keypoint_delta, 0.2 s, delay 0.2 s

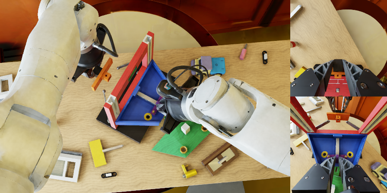R 45 912 254, -44 87 24, 49 0 87, 7. L -126 919 350, 8 99 -5, 48 1 88, 24. Camera 1064, 0 96 29, 100 0 0

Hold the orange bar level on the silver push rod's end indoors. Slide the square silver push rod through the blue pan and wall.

R490499505504500505497500493 L500500500489500479512500521
